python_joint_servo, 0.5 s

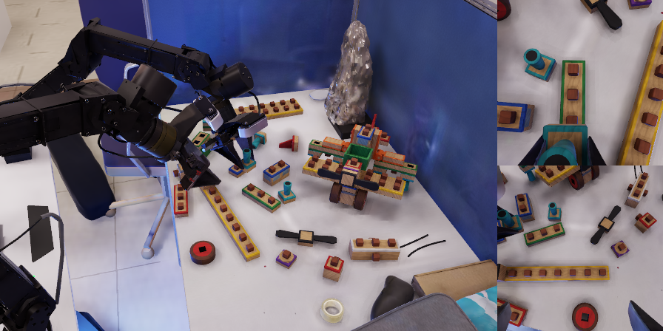R joints 24 75 65 -37 17 16, 351 -188 212, 68 3 -73, 5 -100 1, 88. L joints -29 142 131 -45 17 30, 485 -60 88, 25 -56 -79, -91 -40 0, 31. Camera 161 -819 740, 31 71 -63, 92 -40 0
right.servo_j([0.422, 1.305, 1.140, -0.653, 0.290, 0.280])
right.gripper.move(0.088)
left.servo_j([-0.508, 2.474, 2.286, -0.788, 0.298, 0.520])
left.gripper.move(0.031)

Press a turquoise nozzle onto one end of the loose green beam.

left.servo_j([-0.517, 2.520, 2.275, -0.725, 0.295, 0.513])
left.gripper.move(0.000)
